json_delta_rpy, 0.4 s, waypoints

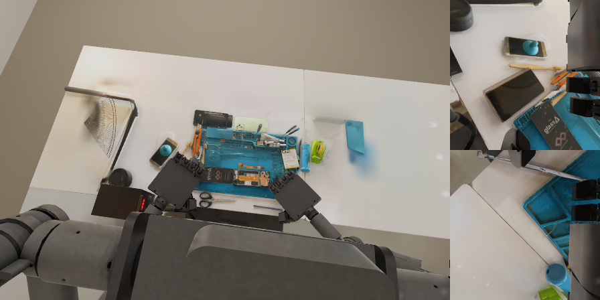R 207 -202 37, -2 -37 -93, -100 -2 3, 72, tips -106 -35 153, -141 -108 146, -123 -133 147, -52 -80 42, -35 -101 41. L 209 220 151, 7 26 -96, 96 23 13, 76, tips -107 43 150, -142 125 146, -117 143 148, -47 84 40, -29 104 40. Camera 87 50 1035, 29 4 -96, 14 -99 0

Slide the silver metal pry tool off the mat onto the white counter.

{"right": {"position": {"x": 0.5, "y": -0.7, "z": 0.0}, "rotation": {"roll": -0.3, "pitch": 0.1, "yaw": 2.8}, "grip": 0.43, "thumb": {"thumb_x": 0.3, "thumb_y": 0.2, "thumb_z": 0.1}, "index": {"index_x": 0.2, "index_y": 0.4, "index_z": -0.8}, "middle": {"middle_x": 0.5, "middle_y": 0.3, "middle_z": 0.7}, "ring": {"ring_x": -0.3, "ring_y": -0.2, "ring_z": -0.7}, "little": {"little_x": -0.2, "little_y": -0.1, "little_z": -0.6}}, "left": {"position": {"x": 0.1, "y": 0.0, "z": 0.0}, "rotation": {"roll": -0.1, "pitch": 0.1, "yaw": -0.3}, "thumb": {"thumb_x": 0.1, "thumb_y": 0.2, "thumb_z": -0.1}, "index": {"index_x": -0.4, "index_y": 0.4, "index_z": -0.2}, "middle": {"middle_x": 0.1, "middle_y": -0.1, "middle_z": 0.0}, "ring": {"ring_x": -0.3, "ring_y": 0.2, "ring_z": -0.9}, "little": {"little_x": -0.2, "little_y": 0.2, "little_z": -0.6}}}
